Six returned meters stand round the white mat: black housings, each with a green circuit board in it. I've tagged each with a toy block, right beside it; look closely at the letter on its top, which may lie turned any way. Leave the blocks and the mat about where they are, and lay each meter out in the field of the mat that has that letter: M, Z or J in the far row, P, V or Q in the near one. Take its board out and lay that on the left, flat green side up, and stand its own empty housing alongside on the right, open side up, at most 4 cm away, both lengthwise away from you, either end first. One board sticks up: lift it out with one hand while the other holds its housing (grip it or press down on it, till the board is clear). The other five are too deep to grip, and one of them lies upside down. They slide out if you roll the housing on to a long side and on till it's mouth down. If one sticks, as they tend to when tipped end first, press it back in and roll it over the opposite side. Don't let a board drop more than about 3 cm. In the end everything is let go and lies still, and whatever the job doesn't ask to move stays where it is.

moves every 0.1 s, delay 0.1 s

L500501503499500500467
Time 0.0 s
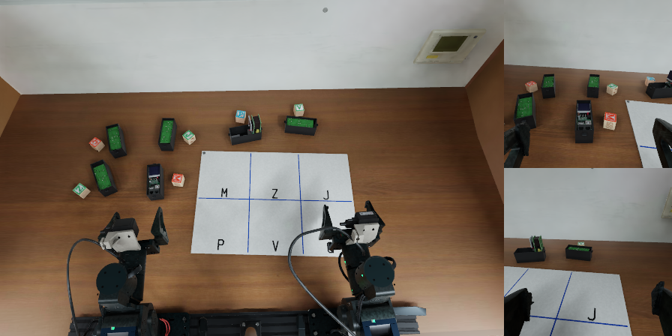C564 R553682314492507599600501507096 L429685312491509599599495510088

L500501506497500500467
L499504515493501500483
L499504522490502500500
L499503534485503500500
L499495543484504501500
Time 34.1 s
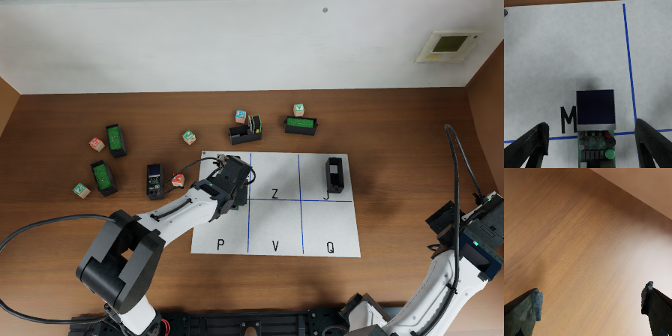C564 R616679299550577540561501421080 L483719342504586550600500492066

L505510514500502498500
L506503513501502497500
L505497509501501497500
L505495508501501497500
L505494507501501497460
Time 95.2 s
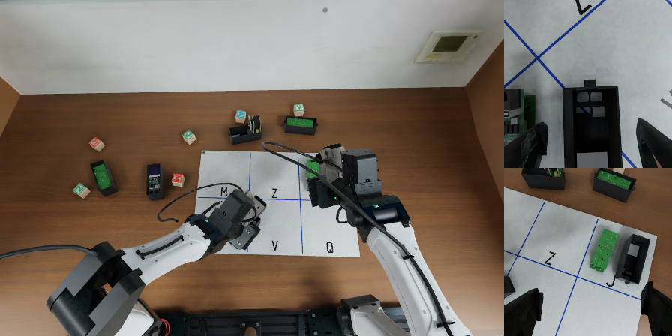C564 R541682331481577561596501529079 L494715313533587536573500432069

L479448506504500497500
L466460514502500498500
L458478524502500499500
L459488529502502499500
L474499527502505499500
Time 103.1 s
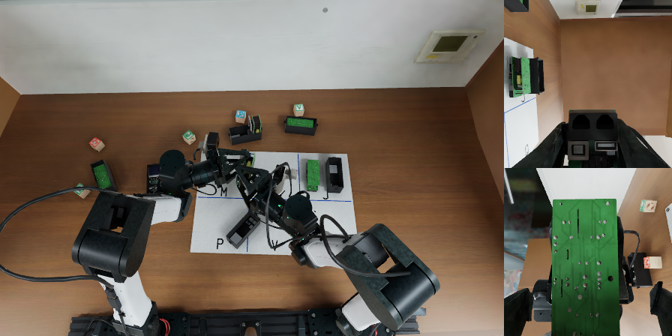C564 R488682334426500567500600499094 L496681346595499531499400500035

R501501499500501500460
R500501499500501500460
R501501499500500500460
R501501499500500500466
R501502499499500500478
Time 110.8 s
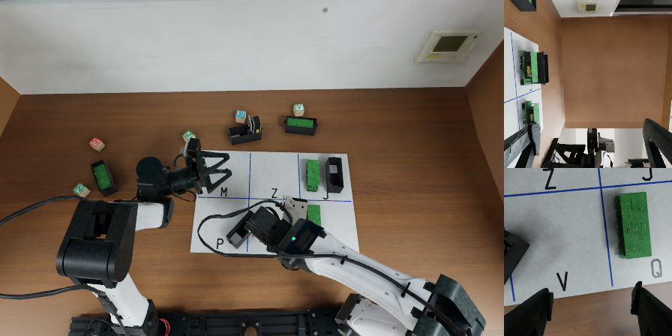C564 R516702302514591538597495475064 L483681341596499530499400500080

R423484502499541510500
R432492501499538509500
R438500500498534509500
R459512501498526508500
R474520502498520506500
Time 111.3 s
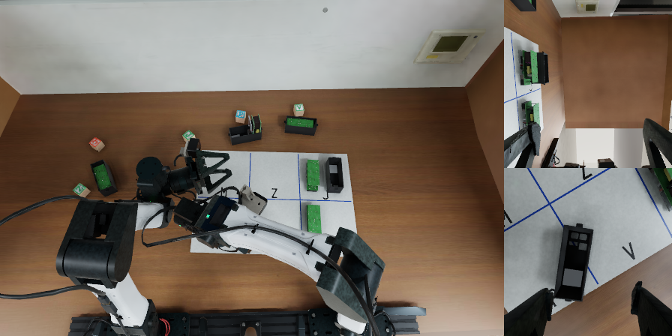C564 R490701305523593529580499440064 L483681341596499530499400500080

R489520501498513504500
R493516502498508503500
R497509501499505502500
R500507499498504501500
R501507498498503500500
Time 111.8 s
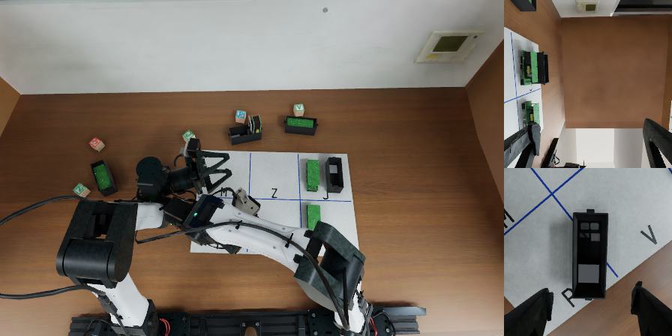C564 R487705305522594527575502434064 L483681341596499530499400500080

R502507498497503499500
R503507498497503499500
R503507498497503499500
R503507498497503499500
R503507498498503499500
R503507498498503499500
R503506498498503499500
R503506498498502499500
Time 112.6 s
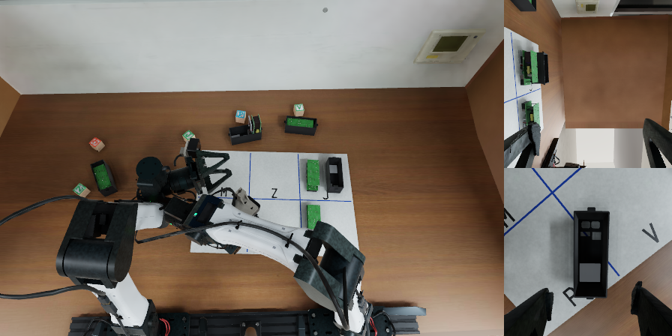C564 R487705305521594527575502433064 L483681341596499530499400500080

R503506499498502499500
R503506499498502499500
R503506499498502499500
R503505499498502499500
R503505499498502499500
R503505499
R503505500
R503504500
R503504500
R502504500
R502504500
R502504500
R502503500
R502503500
R502503500
R502502500
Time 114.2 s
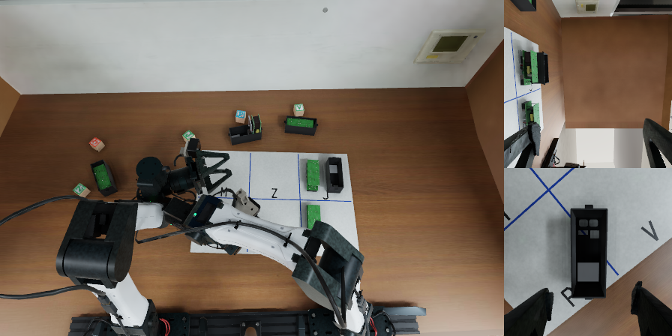C564 R487706305522594525574501432064 L483681341596499530499400500080

R502502500
R502502500
R502502500
R502502500
R502502500
R502501500
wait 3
R502503502 L498500499501500502483
R503507504 L496501499501499503483
R505515508501499499500 L491501498503499508491
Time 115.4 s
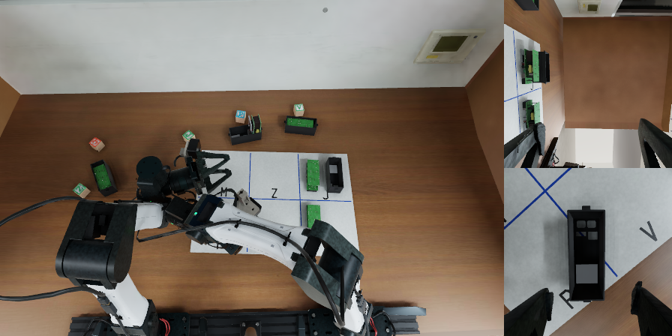C564 R488707305523594525573500431064 L483682341595501530500400503064

R507521512501498498500 L487503496504498511500
R510528515501497497500 L482501495509498516500
R512531517501496497500 L479498496513499519500
R512528514501495497500 L474497498518499524500
R510524511501495497500 L470497500521499528500
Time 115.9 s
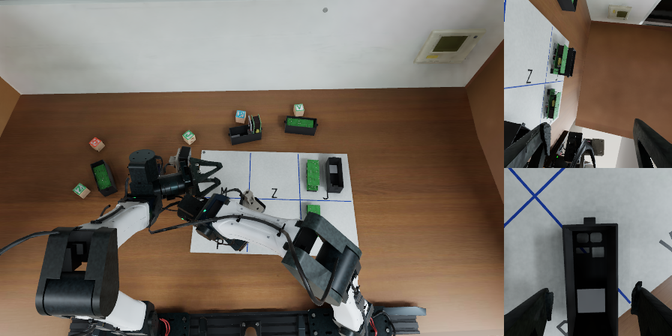C564 R491719310522594524572501430064 L475687337592524531519403518064

R507515508501496497500 L464501500522500535500
R504509507501496497500 L459505501521500540500
R502504506502497498500 L453508502520500545500
R501501505502497499500 L448511501518499548500
R501499504502497498463 L444515500514498550500
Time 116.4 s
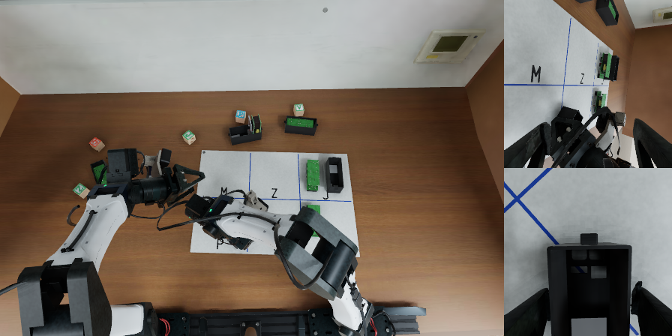C564 R493724311523594524573500432064 L459690332572558538560421509064

R501498504502497498463 L440517498510496551500
R500498504502497499482 L437518497507495551500
R500498504502498499487 L435518495505494551500
R500498504502498499487 L439523495502493547500
R500497504502498499487 L443531493499492544500
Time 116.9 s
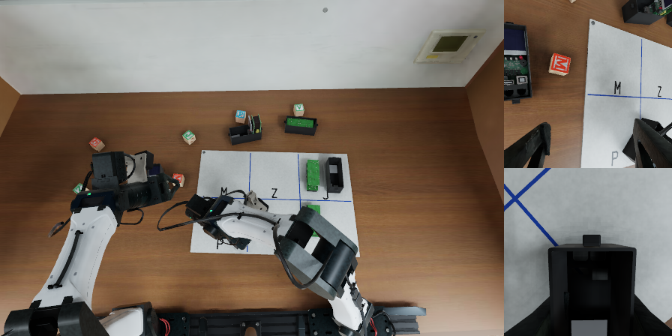C564 R493725311523594524573500432040 L435695331519583552596473507064

R499489505503498500490 L455538498497494534500
R497481505503498501490 L466539502496495525500
R496462506504498502490 L481534504495498515500
R493444508505497503490 L491533502494499508500
R499437511506494506490 L498524499495501504500
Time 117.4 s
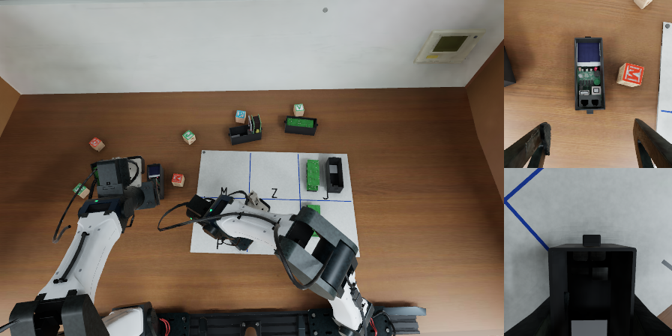C564 R495721310527594521573494432040 L425704333495585553599498513064

R509439512506491507490 L501517498496501502500
R536457511504485504490 L503514497496501501500
R557475509502479501490 L503514497496501501500
R571486507501474498490 L503514497496501501500
R573487507501469498490 L504514497496501501500
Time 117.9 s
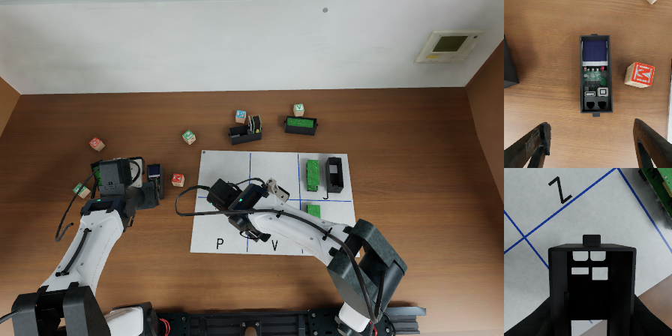C564 R516708313518594527582501443040 L424705333494585552599499513064

R572486507501466498490 L504514498496501500500
R571487508501464497490 L504514498496502500500
R567489507501463497490 L505513498497502500500
R564491506501462497490 L505512498497502500500
R551498505501464497490 L505512498497501500500
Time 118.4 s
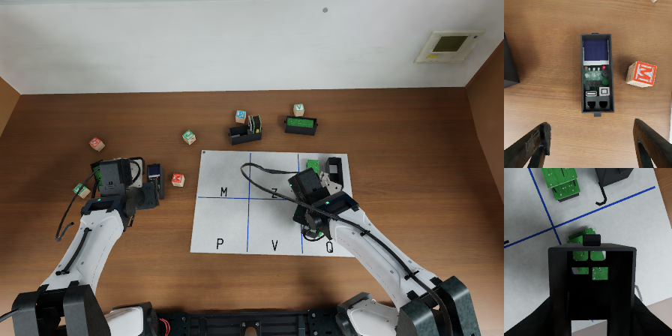C564 R546706315511594531593501464040 L424705333493585552599500513064

R539505505501465498490 L505512497497501500500
R519516504501471499490 L505512497497501500500
R506522503501477500490 L505512497497501500500
R496518502501484500490 L505512497497501500500
R495514501500489500490 L505513497497501500500
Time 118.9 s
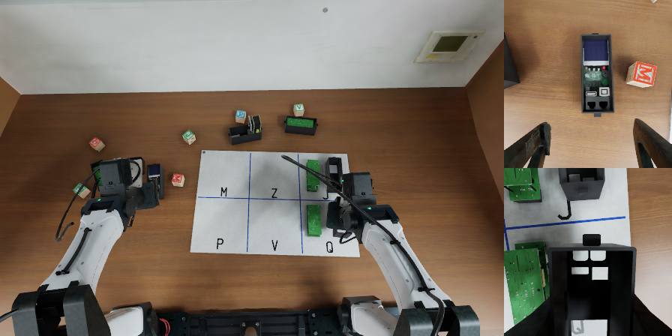C564 R558714316504595532599500490040 L424706333493585552599500513064

R496505503502493501490 L504511498497501500500
R496499504502495501490 L502508499
R497497503502496501490 L501505500
R497496504502497501490 L501504500
R497496504503497501490 L501504500
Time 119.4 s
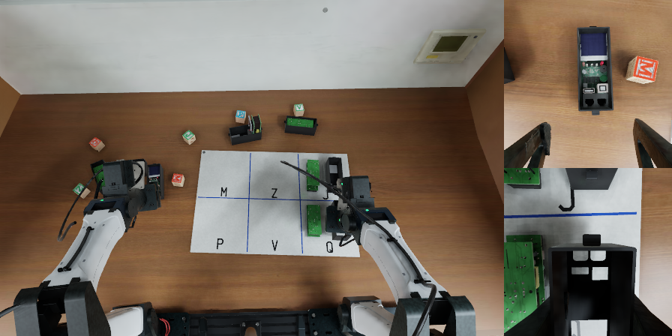C564 R558716316503595532600500492040 L424707333494586551599500512064

R497496504503497501490 L501504500
R497496504502497501490 L501504500
R497495504502497501490 L501504500
R497495504503497501490 L501504500
R497494504503497501490 L501503500
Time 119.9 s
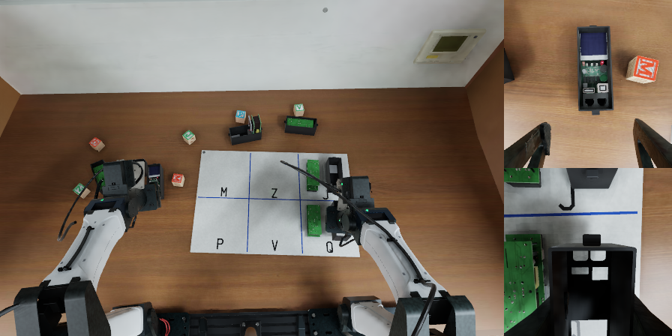C564 R558716315503595532600500492040 L424708333494586550599500512064

R497494504503497501490 L501502500
R497494504503497501490
R497494504503497501490
R497496506504497500490 L501504501
R497498507505497500490 L501507503500499499500
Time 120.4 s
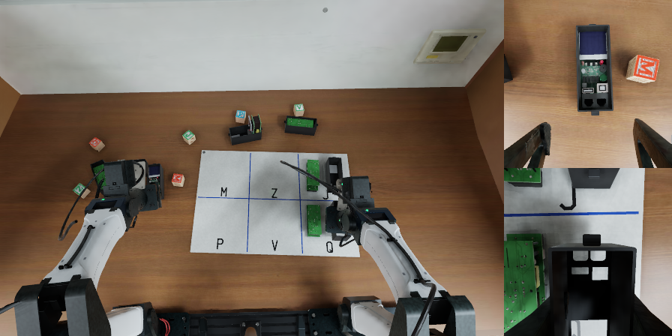C564 R558716316502594533600500494040 L425708333494586550599500512064

R498505509506498500490 L501516507
R499512509506499500490 L501522510499497499500
R499517506505499500490 L500528512498497499500
R500522502 L498530514499497499500
R500517499500500499490 L496525515500497499500
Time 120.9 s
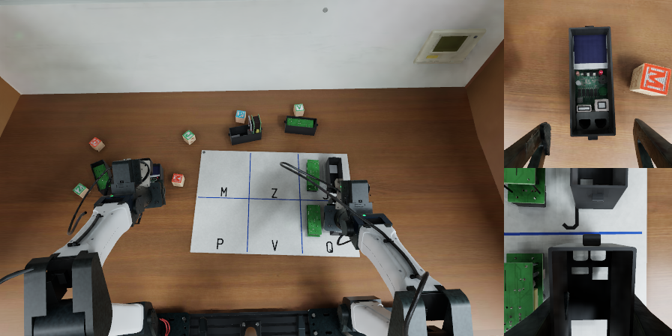C564 R558721320502591541600501494040 L425718340493586551599500513064

R500511500 L496521514
R500505500 L496513511
R500502501 L496505511
R500501500500499500514 L496497511503498499500
R499500500500499500514 L496492512504498499500
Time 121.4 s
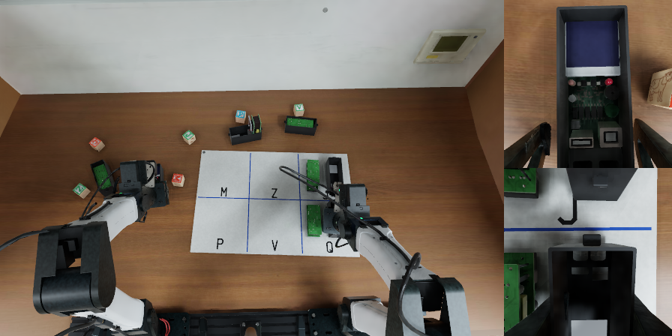C564 R558723320502591541600500494042 L425725341493587548599500513064

R499492501501500500510 L496491511504498499463
R499485501 L496492509503498499463
R498467500503500500500 L496492509503498499482
R497449504507499500500 L496492509503498500487
R496436507509499500500 L496492509503498500487
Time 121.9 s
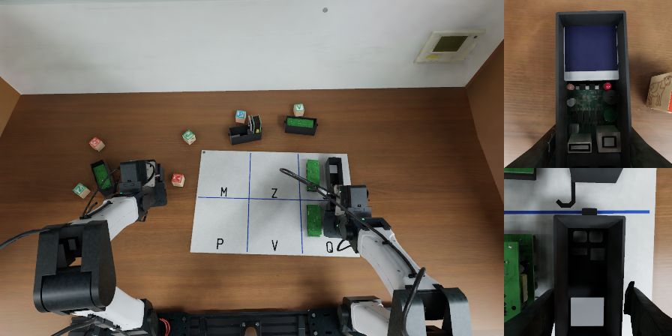C564 R558718315502593537600500494052 L425725342494587549599500513040

R496433505509499500500 L496492509503498499487
R496446503507499500500 L496485509503498499490
R496457503506499500500 L496478509503498500490
R496472504505499500500 L496459509504498499490
R496480505504500500500 L497442510506498499490
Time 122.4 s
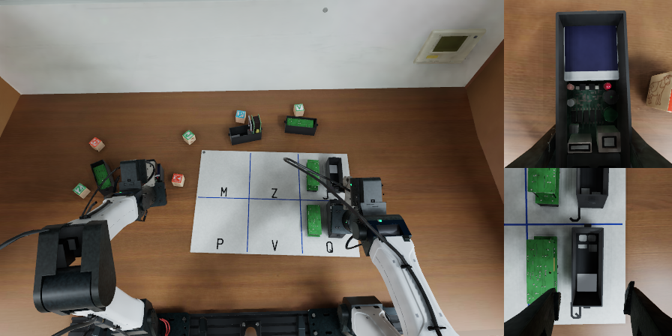C564 R558701314502591542600501495052 L425723339494589545599500512040

R496485506504500500500 L506432512509498494490
R496486506504500500500 L515429515512499489490
R496487507504500501500 L534441510511500477490
R495487507503500501500 L551454505510501467490
R487488509502500508500 L564459503509502459490
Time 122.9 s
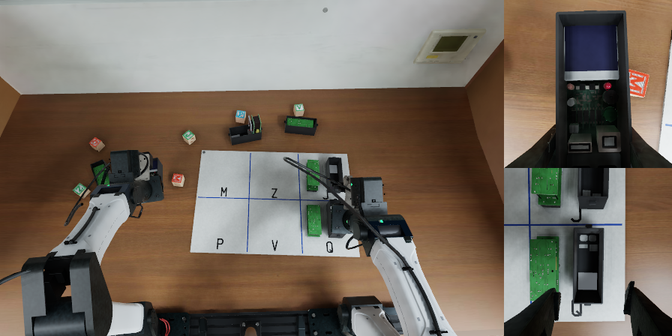C564 R557701314501591542600501495052 L434708339510587549597481513040

R479489511501500515500 L571459500509502453490
R465489515500500527540 L575460495508503450490
R454487519500500536540 L576461491506503448490
R446480524501501544521 L576461488504504448490
R440474525502500548500 L573460486502504449490
